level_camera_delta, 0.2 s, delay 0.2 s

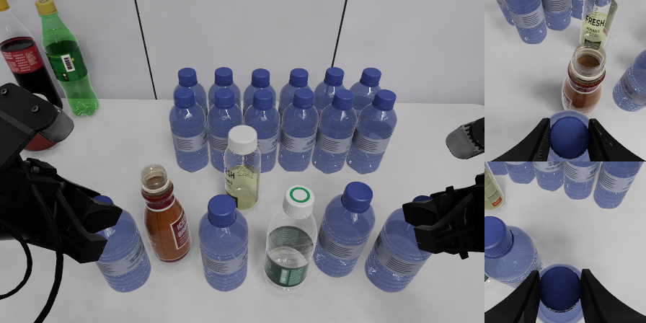R 204 286 224, -23 71 66, 94 -1 33, 29. L -154 287 223, 38 75 54, 82 0 -57, 29. Camera 440, 0 70 72, 100 -1 0

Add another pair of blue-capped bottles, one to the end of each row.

R502475503501501501481 L499475505504499498481
